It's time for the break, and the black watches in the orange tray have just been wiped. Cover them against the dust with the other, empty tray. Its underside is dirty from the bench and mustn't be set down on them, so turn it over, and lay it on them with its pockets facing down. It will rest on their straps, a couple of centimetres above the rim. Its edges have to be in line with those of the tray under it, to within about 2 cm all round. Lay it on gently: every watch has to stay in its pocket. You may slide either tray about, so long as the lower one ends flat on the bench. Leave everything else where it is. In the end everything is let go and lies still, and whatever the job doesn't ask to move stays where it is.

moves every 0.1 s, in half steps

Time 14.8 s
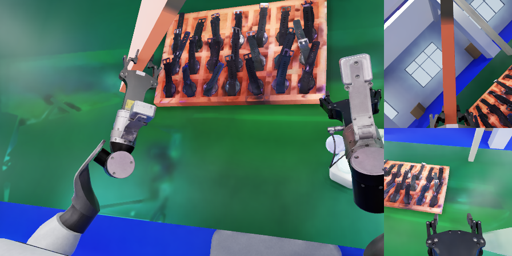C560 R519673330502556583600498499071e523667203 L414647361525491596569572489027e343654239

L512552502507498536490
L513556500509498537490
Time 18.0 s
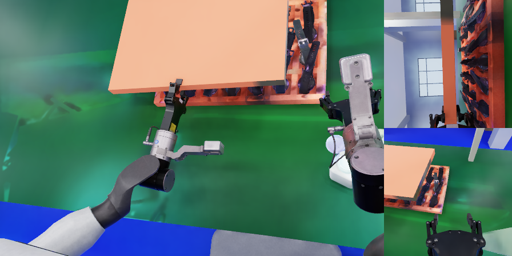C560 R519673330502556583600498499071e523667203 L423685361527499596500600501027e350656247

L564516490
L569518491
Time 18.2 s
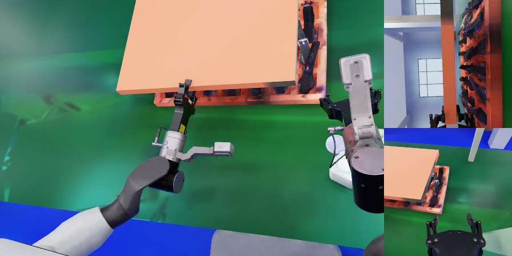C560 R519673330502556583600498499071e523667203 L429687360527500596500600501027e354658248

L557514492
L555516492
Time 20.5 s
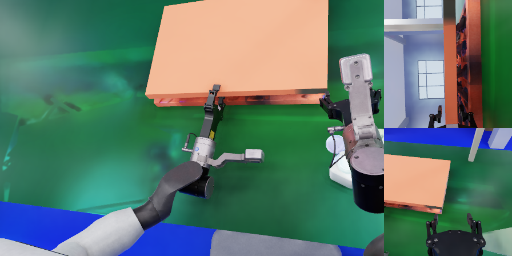C560 R519673330502556583600498499071e523667203 L444698357528499596501600501045e369665250

L498504499
hold
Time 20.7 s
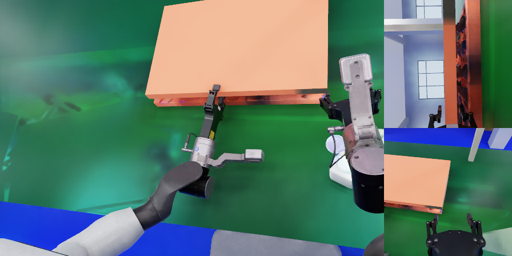C560 R519673330502556583600498499071e523667203 L444698357528499596500600501046e369665250

hold
L496502489
L493502477
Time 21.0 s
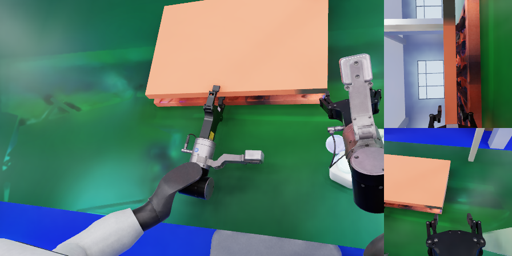C560 R519673330502556583600498499071e523667203 L443698356528499596501600501046e368665249

L491502467
L489500463
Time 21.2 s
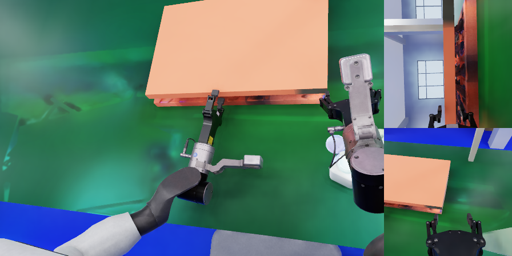C560 R519673330502556583600498499071e523667203 L442698353528499596500600500046e366665247

L487494459500500500525
L488490457500500500525
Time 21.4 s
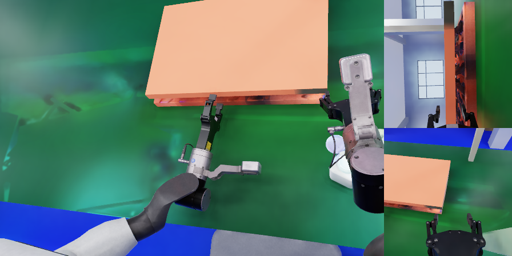C560 R519673330502556583600498499071e523667203 L441698349528499596501600500061e363664245

L488482457500500500516
L488480460
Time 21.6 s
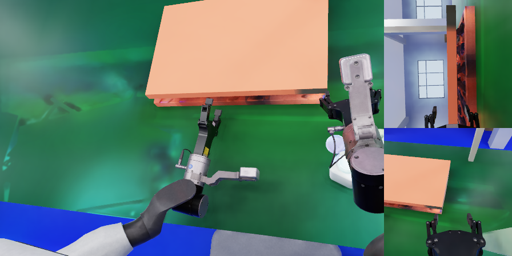C560 R519673330502556583600498499071e523667203 L440696345528499596501600501070e360664242

L490482464
L492486471
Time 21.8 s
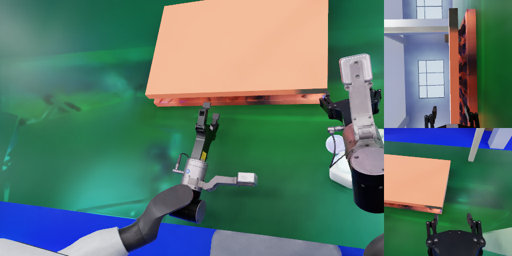C560 R519673330502556583600498499071e523667203 L439694342528499596501600501070e358663241

L493490479
L494492485
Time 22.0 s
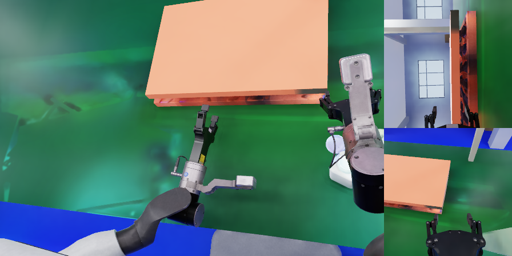C560 R519673330502556583600498499071e523667203 L439693340528499596501600500070e357663240

L494494485
L496494486
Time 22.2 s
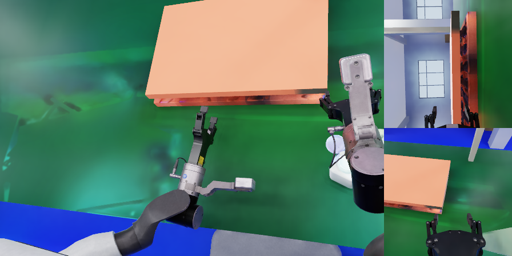C560 R519673330502556583600498499071e523667203 L438692338528499596501600500070e356662239

L496494486
L496492486
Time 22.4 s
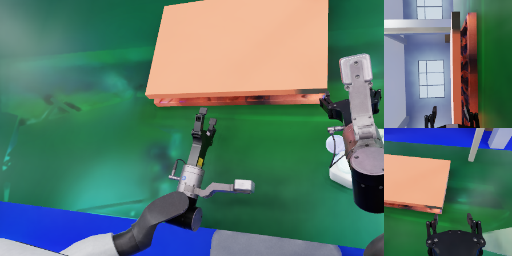C560 R519673330502556583600498499071e523667203 L438691337528499596501600500070e355662238

L496494486
L499496492
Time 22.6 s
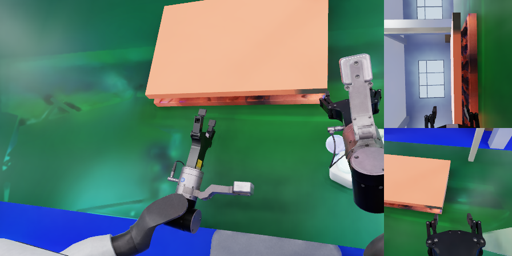C560 R519673330502556583600498499071e523667203 L437691336528499596501600500070e354662238

L498500496
hold
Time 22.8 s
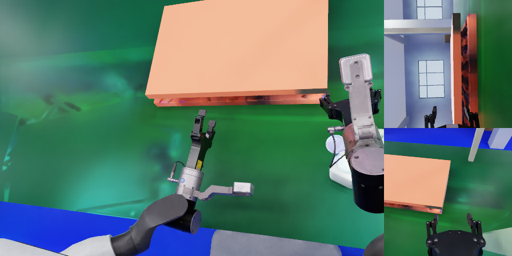C560 R519673330502556583600498499071e523667203 L437691336528500596501600500070e354662238

hold
hold
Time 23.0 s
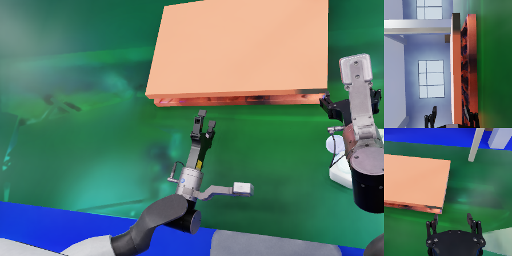C560 R519673330502556583600498499071e523667203 L437691336528500596501600500070e354662238

hold
hold
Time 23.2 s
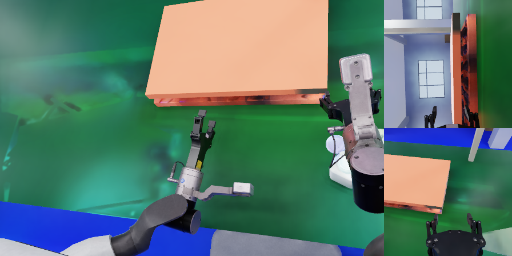C560 R519673330502556583600498499071e523667203 L437691336528500596500600500070e354661238

hold
hold
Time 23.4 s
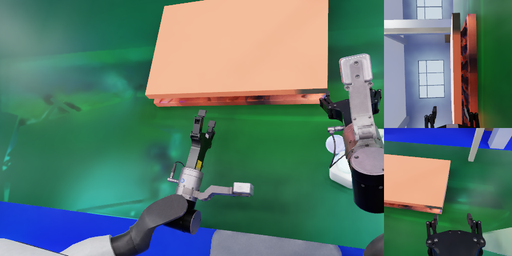C560 R519673330502556583600498499071e523667203 L437691336528500596500600500070e354661238

hold
hold
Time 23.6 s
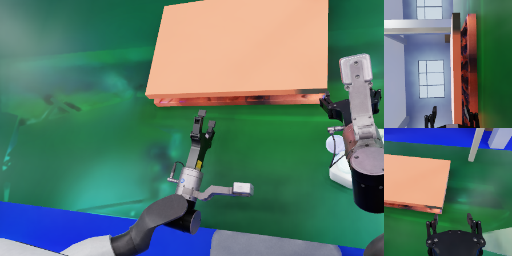C560 R519673330502556583600498499071e523667203 L437691336528499596500600500070e354661238

hold
hold
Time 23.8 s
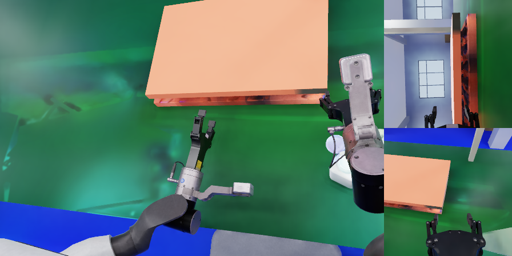C560 R519673330502556583600498499071e523667203 L437691336528499596500600500070e354661238

done
